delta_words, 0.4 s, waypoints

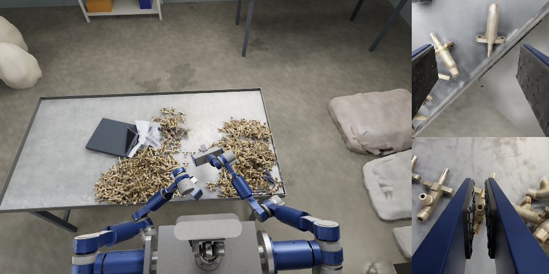R -27 1235 697, -25 72 64, 92 -2 39, 7. L -77 1194 438, 9 99 10, 74 0 -67, 56. Camera 1286, 0 84 54, 100 0 0

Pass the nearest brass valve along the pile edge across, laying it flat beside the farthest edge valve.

R left 8 down 12 near 1 tipaway 0 close 7 L open 1
